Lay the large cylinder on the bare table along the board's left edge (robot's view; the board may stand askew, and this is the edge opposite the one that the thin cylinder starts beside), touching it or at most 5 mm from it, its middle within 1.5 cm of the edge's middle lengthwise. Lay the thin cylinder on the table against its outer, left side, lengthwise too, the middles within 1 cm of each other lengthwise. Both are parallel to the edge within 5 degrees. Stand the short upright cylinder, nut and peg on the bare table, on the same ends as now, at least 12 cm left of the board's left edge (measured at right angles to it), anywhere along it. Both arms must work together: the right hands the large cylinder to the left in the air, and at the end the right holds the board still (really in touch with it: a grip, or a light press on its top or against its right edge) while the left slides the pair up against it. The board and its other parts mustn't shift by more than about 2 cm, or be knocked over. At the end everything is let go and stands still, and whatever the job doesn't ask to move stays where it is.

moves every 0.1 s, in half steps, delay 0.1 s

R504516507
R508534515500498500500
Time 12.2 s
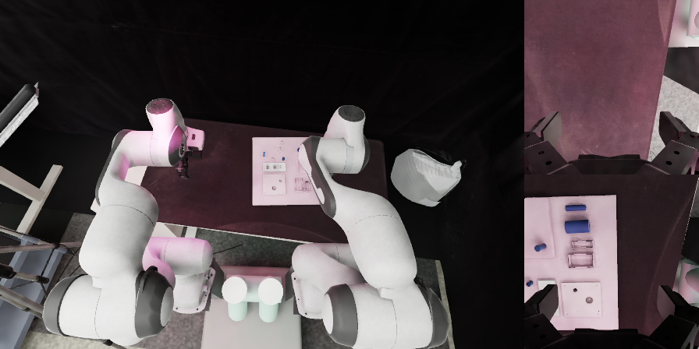C561 R563722376500600502497502400085e560640256 L439722380502600501498501400085e435640260

R515560526
R522586534497496500500
R522582531494496500500
R526588533494496500500
R528590537496496498500
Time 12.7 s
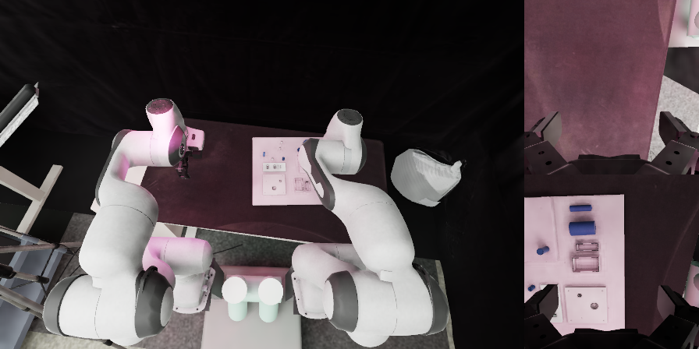C561 R565732381499600502497502400085e560637263 L439722380502600501498501400085e435640260

R530596540497494497500
R525576528497494497500
R527578527496494498500
R528582531497494497500
R530590537497494497500
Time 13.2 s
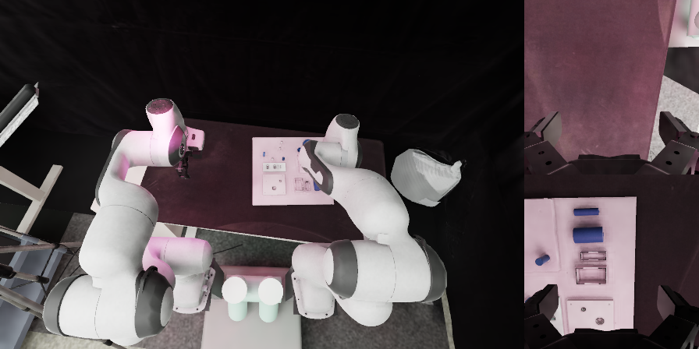C561 R568745387499600502498502400085e561633277 L439722380502600501498501400085e435640260

R527574527497496497500
R525582526495496497500
R525586528497494497500
R528594534497494497500
R524574527497494497500
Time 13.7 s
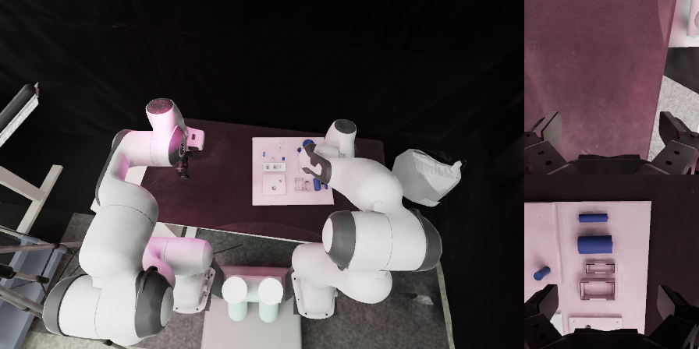C561 R571758392499600502499502400085e562632291 L439722380502600501498501400085e435640260

R523582525496494498500
R521586527496494498500
R521594530497494497500
R517578525
R514576522
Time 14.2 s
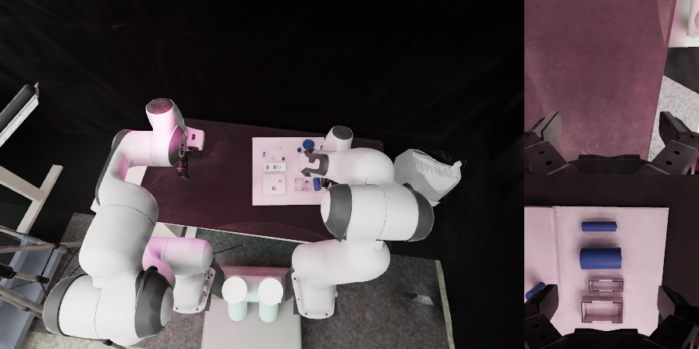C561 R573772395500600501501501400085e563633305 L439722380502600501498501400085e435640260

R513568521
R513564518
R510558515
R509550513
R508544512499496501500
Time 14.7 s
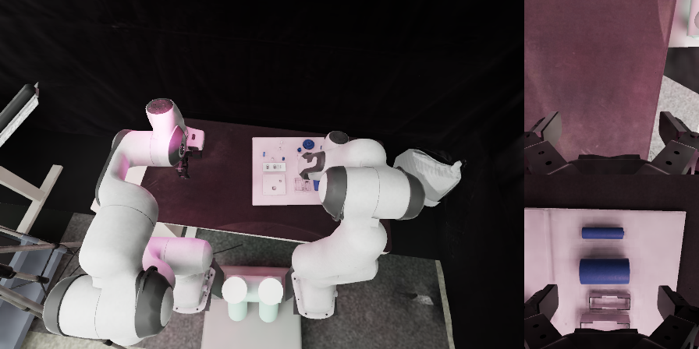C561 R574781396501600500502500400085e564635316 L439722380502600501498501400085e435640260

R506536510
R505534509
R505532509
R504532507
R504532507
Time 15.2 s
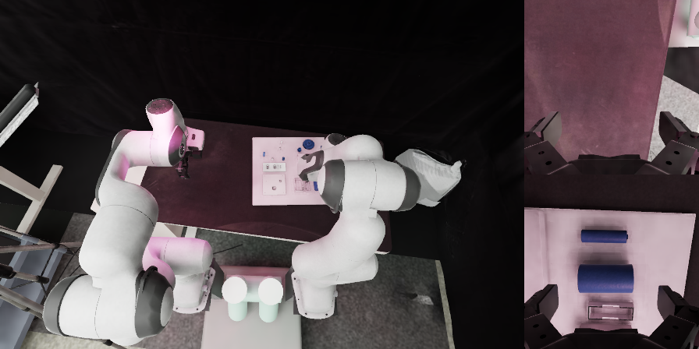C561 R575786397501600500503500400085e564637321 L439722380502600501498501400085e435640260

R504528507
R504522507
R502516506
R502512506
R502510506
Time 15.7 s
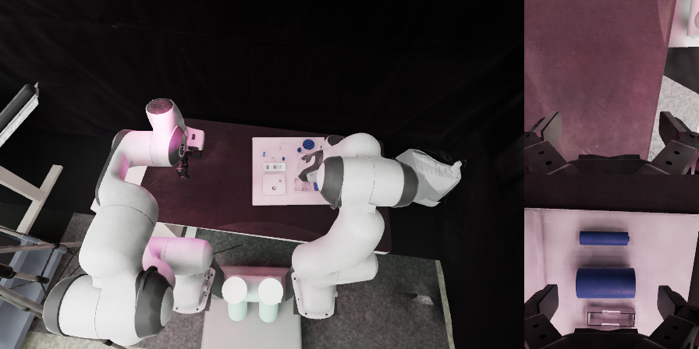C561 R575788397501600500503500400085e564638324 L439722380502600501498501400085e435640260

R502510506
R502510506
R501510504
R500510503
R499506501
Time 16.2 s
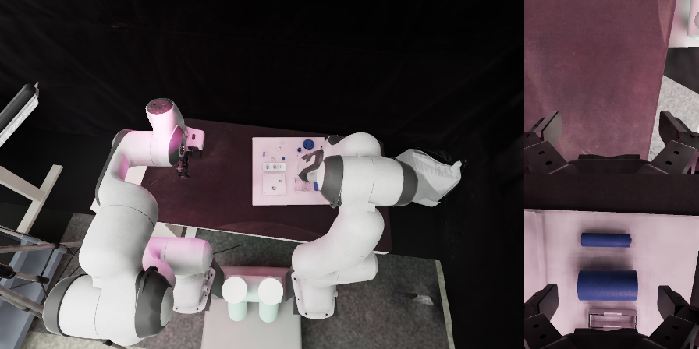C561 R575789398500600500504500400085e564638324 L439722380502600501498501400085e435640260

hold
hold
hold
hold
R496508501 L512504505495490494473
R494514500 L523508511489480491473
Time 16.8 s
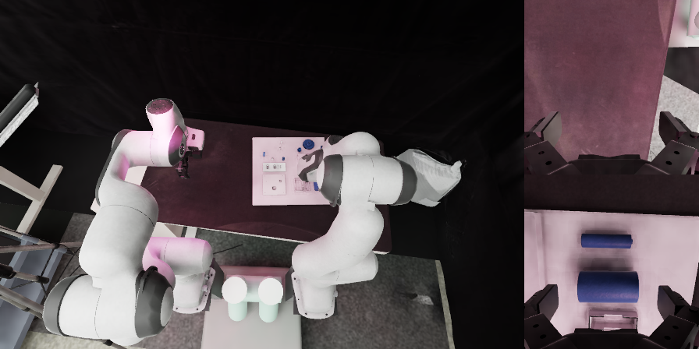C561 R575789398500600500504500400085e564639326 L439722380502600501498501400081e435640262

R494522500 L541516519484470485477
R497528500 L554522527480466483486
R499530499 L563526532476464482500
R500528500 L567528534474464483500
R500524500 L570526537474464483500
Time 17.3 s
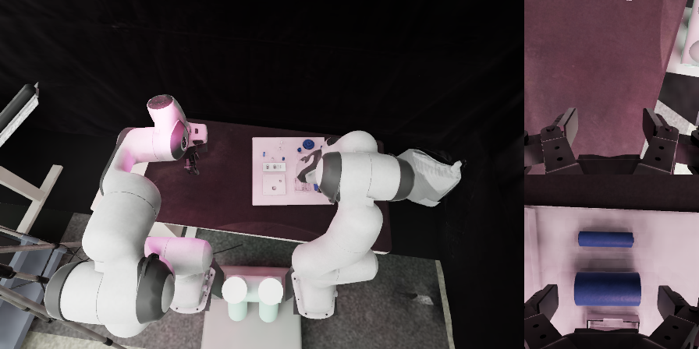C561 R575793397500600500504500400085e564640329 L447725384513599495516493402057e436637269

R500520503 L570526537474464483500
R500512503 L572524535476464482500
R500506503 L572524535476464482500
R500502503500500500460 L572526535476464482500
R499500501500500500460 L573526537476464482500
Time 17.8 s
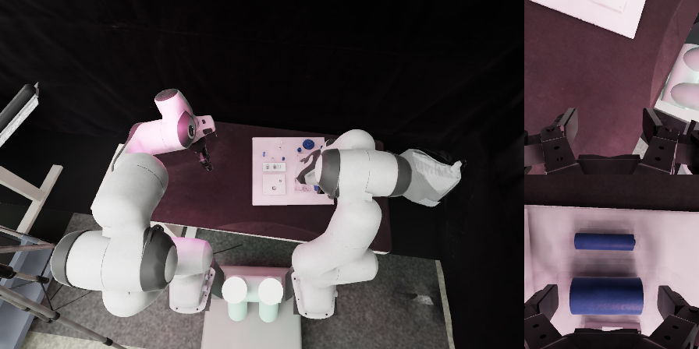C561 R575795398500600500504500400082e564641331 L458729389526596487534479409057e436633282

R499500501500500500460 L573526537476464482500
R499500501500500500460 L573526540477464483500
R499500501500500500460 L571528541477464483500
R500500500499500501460 L573528543477464483500
R499502499499500501460 L573528543477464483500
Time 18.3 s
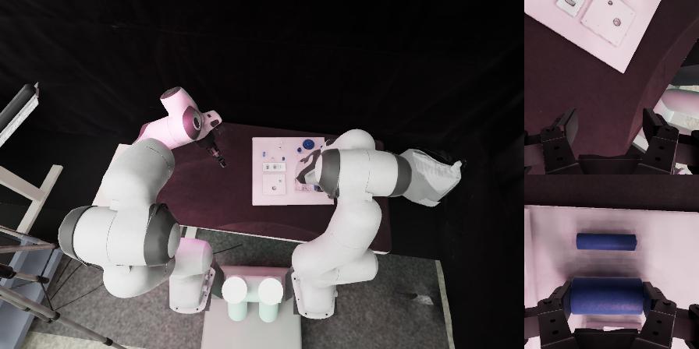C561 R575795398500600500504500400056e564641331 L469733394540590483549463421057e437632293

R499500499499500501460 L573530543477464483500
R499484499 L573530543478464485500
R499468499 L571530541478464485500
R499438499 L571530541478464485500
R496412496497500505490 L571530541477464483500
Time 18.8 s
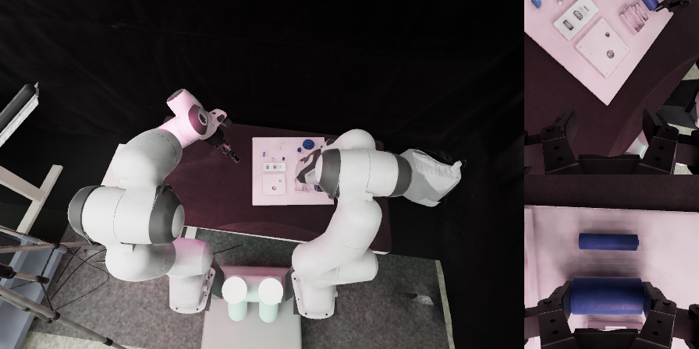C561 R575794399500600500504500400056e564640329 L481737400553583482559449438057e438632303

R485390498499500517490 L566528541478466485500
R475380499498500528490 L561526539480468486500
R468390497498500531490 L555524534482472489500
R455402500498498534490 L553522533484474491500
R440414505498498534490 L552522531485474489500
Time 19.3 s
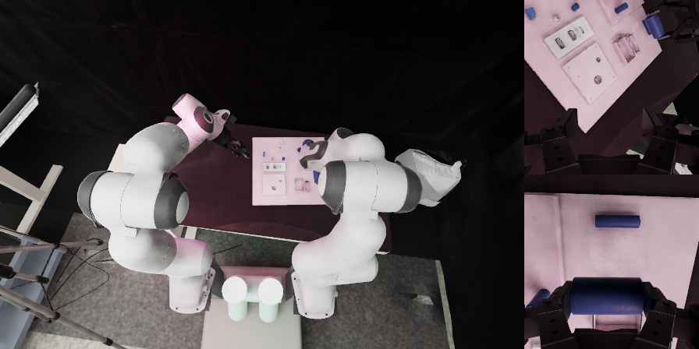C561 R571777401486599500503500400056e564636319 L490740404564576484563437454057e439633311

R433426506498498534490 L551522530485474489500
R424436511497498535490 L551522530485474489500
R417442515497498535490 L552524531482474489500
R418448516497498535490 L549524531484474491500
R412456519497498535490 L552524531484474491500
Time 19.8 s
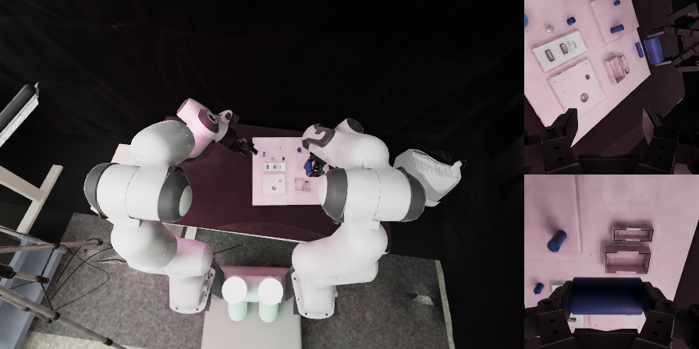C561 R558767405465594500502501400056e563635314 L497743408571570489564430469057e440634316

R409460522496498538490 L553526533485474489500
R412468522497498535490 L551524530485476489500
R409474524497498535490 L551524530482474489500
R408478526495498537490 L549524531482474489500
R411480526495498534490 L546524531484474491500
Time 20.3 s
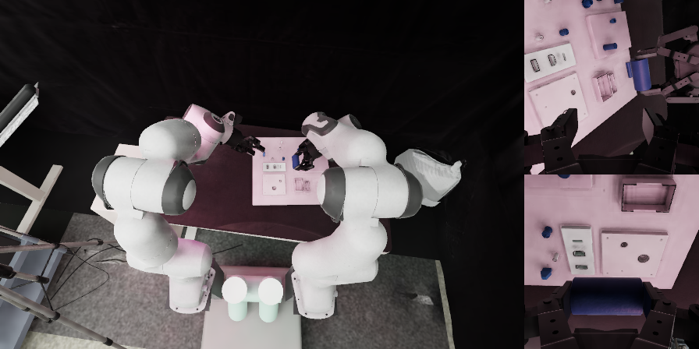C561 R542761410445583501501501400056e562635317 L505745412577563494562423483057e441635321

R418482525495498534490 L541522528484476491500
R429482523497498532490 L535520525485476492500
R439484519497498530490 L530518522486478491500
R451486514496496525490 L526516517488482492500
R464488508496496520490 L520514514490486495500
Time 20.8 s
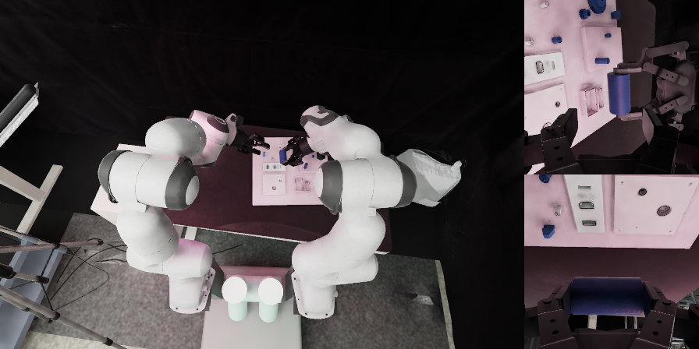C561 R529759414430572500500501400056e562637322 L510747415582558500558418496057e442636324

R468488507498496518490 L515514511493490498500
R471486504498498518490 L514512509494492500500
R473486503498498518490 L512510508496494501500
R476486503498498518490 L511510506496494501500
R477486501498496518490 L511510506496496501500
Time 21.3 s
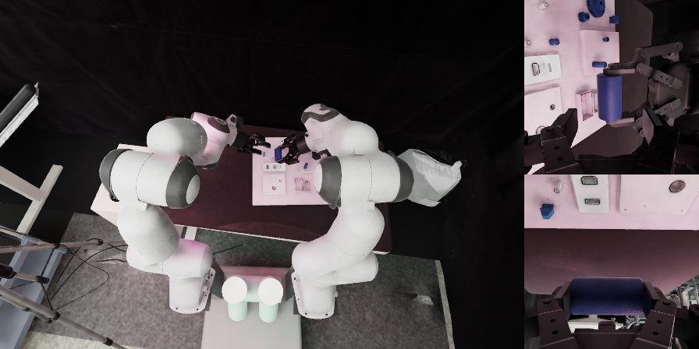C561 R524758416424565500500500400056e563639326 L510747415582557501557418498057e443637325

R477486501497496521490 L511510506496496501500
R482488500496496517490 L511510506496496501500
R489490499498498513490 L511510506496496501500
R493490498498498507490 L511510506496496501500
R495488497500496506490 L511510506496496501500
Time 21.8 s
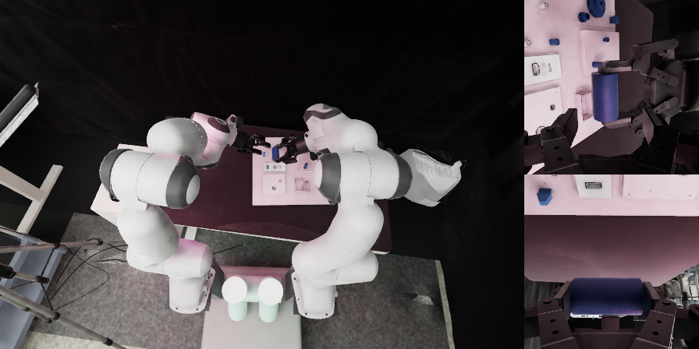C561 R522758417420559500500500400056e563640328 L511747415582557501557418498057e443637325

R495488494498496504490 L509510508
R495488494498496504490 L507508505
R495488494497496505490 L504506504
R495488494497496505490 L501502504
R496490493498496504490
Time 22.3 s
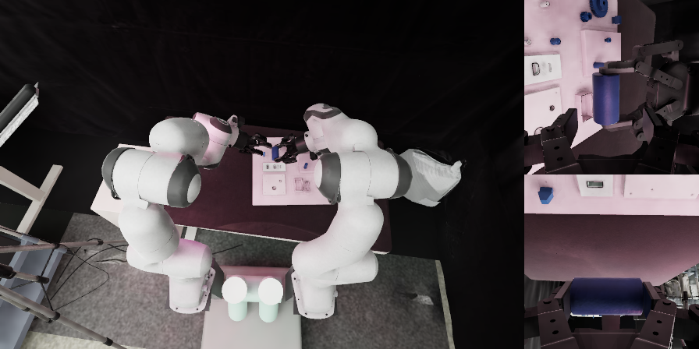C561 R522758417419559500500500400056e563640329 L512749416582557501557418500057e443637326

R496490493
R496490493
R496490493
R496490493
R498490494
R499492496
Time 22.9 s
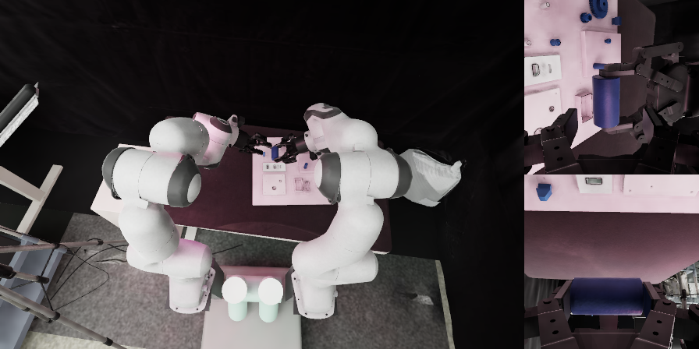C561 R521757417418558499501500400056e563640329 L512749416582557501557418501057e443637326

R502496496
R502498496
R502500496
R502500496
R502500496
R502500496
R502500496
R502500496
R502500496
R502500496
hold
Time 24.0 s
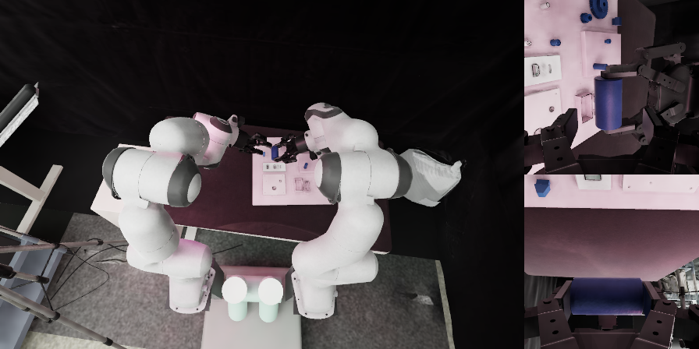C561 R521757417418557499502500400056e563640329 L512749416582557501557418501057e443637326

hold
hold
L511508501
L523516501
L537526502
L547534501
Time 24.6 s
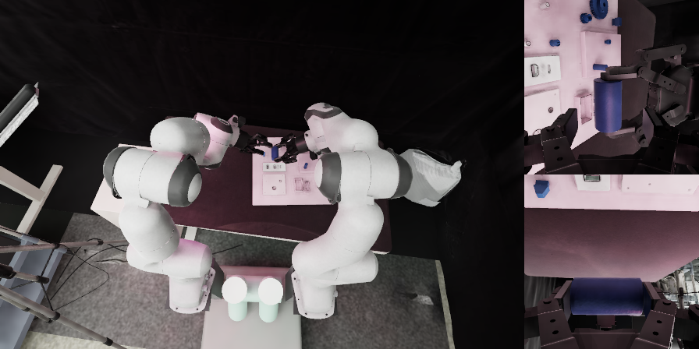C561 R521757416418558498502500400056e563640329 L514750416582557502557418501057e444638327

L547534501
L544534504
L532528506
L525522507
L515514508
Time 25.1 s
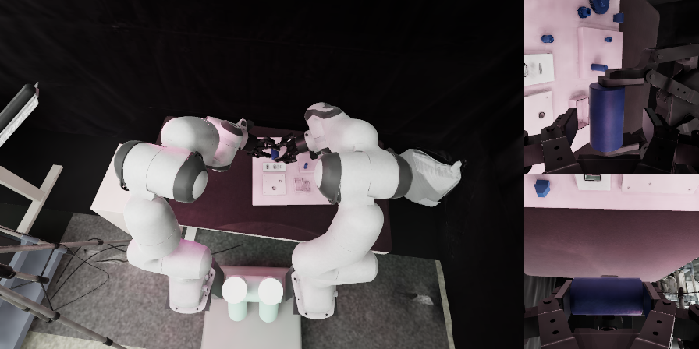C561 R521756416418558498502500400056e563640329 L522755416582558501558418504057e447640331

L508508506504502499500
L504504504506502500460
L500502503506502500460
L501502501506504500460
L500502500504504499460
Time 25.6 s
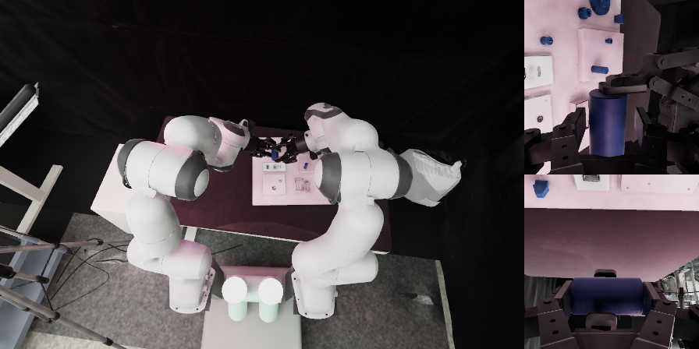C561 R521756416418558498502500400056e563640328 L522756417582558501558418504034e447641333

L503500500506504498466
R496502498 L501498499506504498469
R496502498 L501498499506504498469
R496502498 L501498499506504498469
R496502498 L501498499506504498490
R496502498 L501498499506504498490
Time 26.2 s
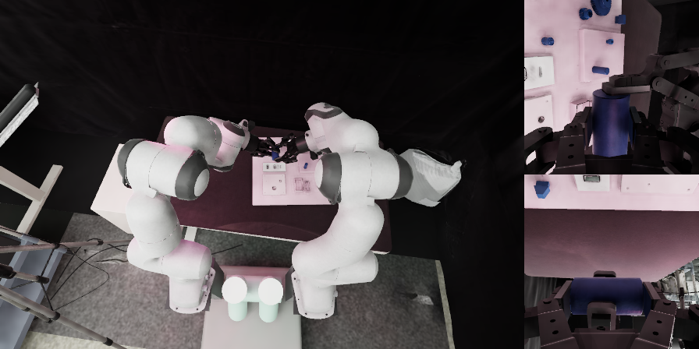C561 R522756416418558499502500400056e563640328 L522756417582558501558418503031e447641333

R496502498
R496502498
R496502498499500501529
R496502498499500501529
R496502498499500501529
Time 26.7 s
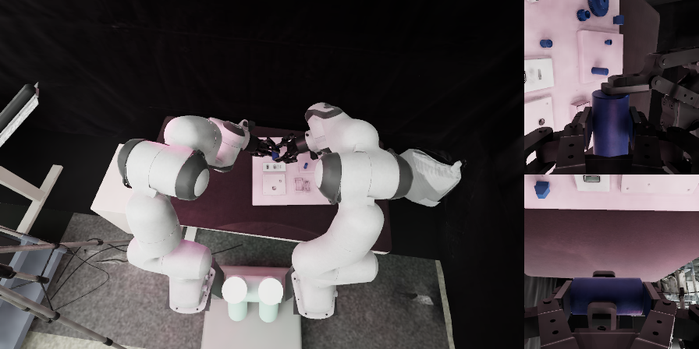C561 R521756416418558498502500400063e563640328 L523756417582557502557418501030e447641333

R499500501500500500522
R502500506500502500514
R504498507500502500505
R504498507
R504498507
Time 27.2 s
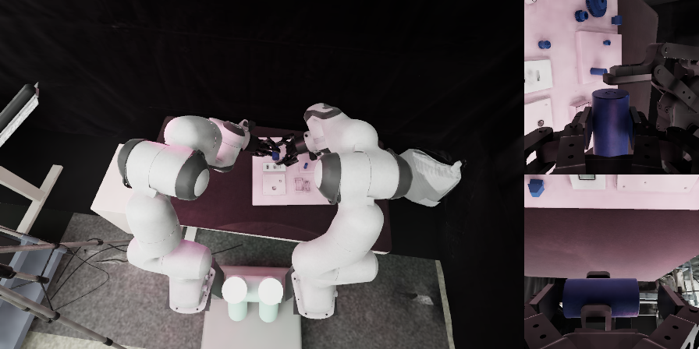C561 R521757415418558498502499400085e563640328 L523756417582557502557418500030e447641333

R504498507
R504498507
R504498507
R504498507
R504498507
R519488507
R534478508
R556464506
R575452500
R565458498
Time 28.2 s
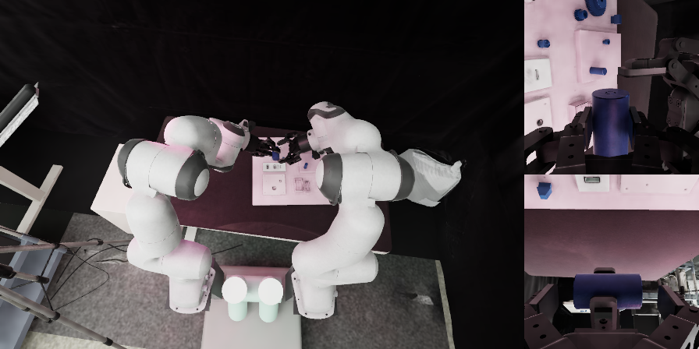C561 R526753416418558499501499400085e564639326 L523756417582557502557418500030e447641333

R573472492501498489491 L487504501498500513490
R578488482500498479491 L477510501499500525490
R581496476499496472493 L471512504500500533490
R585508472499498466500 L461510510503498537490
R590522468501498462500 L457508512505498539490
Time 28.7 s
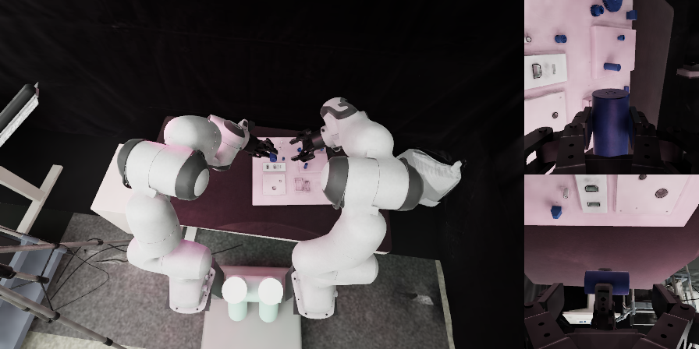C561 R541749415425566498502499400076e566637321 L518759417575566499566425502030e447641333

R589532464501500462500 L454508511506498540490
R587538460502500463500 L443512511506498540490
R588540457502500463500 L434514510507498542490
R588540457502500463500 L429516510507498542490
R589540456501500462500 L426522507507498542490
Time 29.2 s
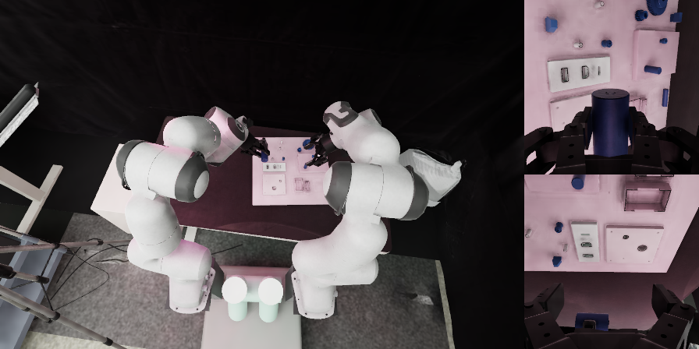C561 R558755410442582499502500400076e566635316 L507763419558581498581442502030e447640331

R588542457501498462500 L426528507506498540490
R586542458501498462500 L429530504506498540490
R582550459502498463500 L436540506508498539490
R579558462502500463500 L443550508509498540490
R573564462501500465500 L451556508508498539490
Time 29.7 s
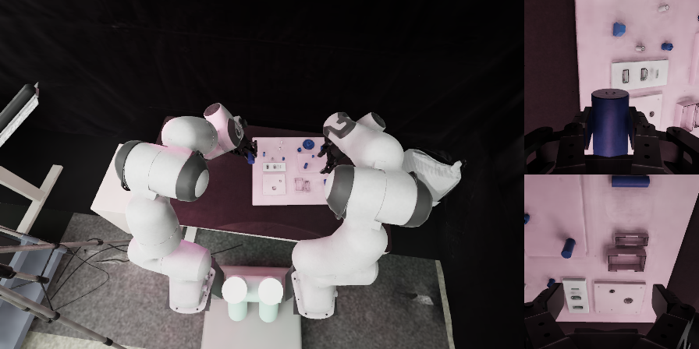C561 R574763404462593499502500400076e567635314 L493770420537593497593463502030e448640332

R561574467499498463500 L465566509508500539490
R553586472501498462500 L475570511508500539490
R547592477499498463500 L484570515508500536490
R526574485499498474500 L496550514508500525490
R513570491499498474500 L505542517509502522490
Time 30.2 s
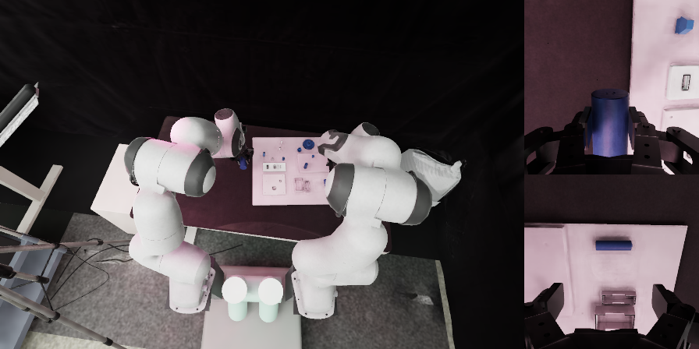C561 R585775399483599499501499400076e567635316 L485782418514599497599486503030e451643336

R507564496501498475500 L509534522509502522490
R504562499501496475500 L510530523509502522490
R500560497500496476500 L514528525509502519490
R500550497500498482500 L516522524509502513490
R503544497499498487500 L516518521509502508490
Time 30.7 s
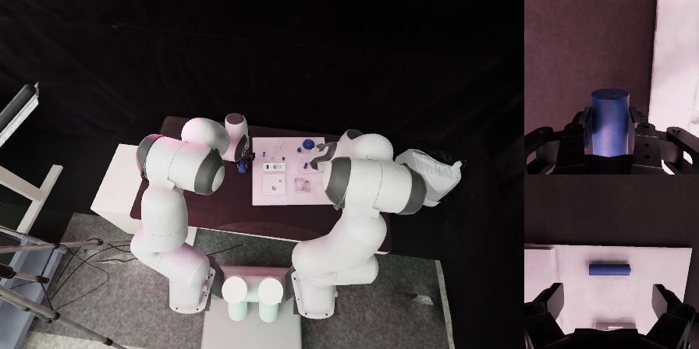C561 R586783399497600499502499400076e567637322 L484788418502600497600498502030e456646339

R504538499500498494500 L516514521508502503490
R507536499 L516512521508502500490
R507534499 L516512521508502500490
R504536499 L516512521508502500490
R504534499 L516512521508502500490
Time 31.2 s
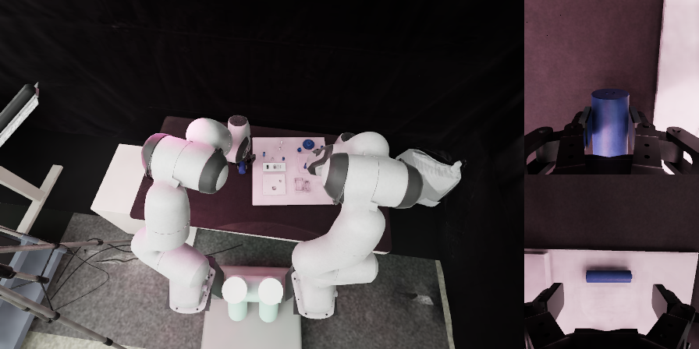C561 R586787399499600499502499400076e567639325 L483791418500600496600500503030e457648341

R503530500 L519508521508502500490
R503524500 L519504521510502499490
R504518502 L519500521510504499490
R503516503 L519498521510504499490
R503514503 L519498518510504499490
